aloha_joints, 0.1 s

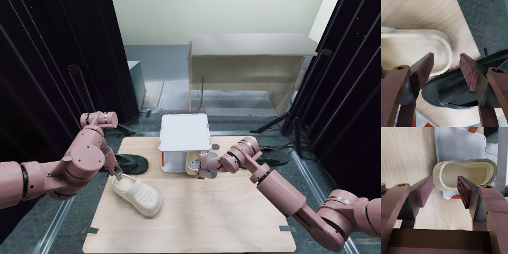R joints -62 105 69 -76 -7 67 -47, 533 -27 115, 54 23 -81, 84 -10 53, 39. L joints -145 -117 36 -52 45 85 -143, 520 346 64, 0 -1 -100, 54 84 -1, 41. Torso joints 54. Base. Camera 58 3 789, 74 0 -68, 0 -100 0
[-2.534, -2.035, 0.624, -0.908, 0.793, 1.481, -2.491, 0.50, -1.087, 1.838, 1.203, -1.320, -0.117, 1.164, -0.819, 0.48, 0.054, 0.000, 0.000, 0.000]

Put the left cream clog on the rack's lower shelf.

[-2.521, -2.023, 0.629, -0.868, 0.783, 1.447, -2.510, 0.50, -1.109, 1.831, 1.245, -1.382, -0.075, 1.186, -0.785, 0.49, 0.054, 0.000, 0.000, 0.000]
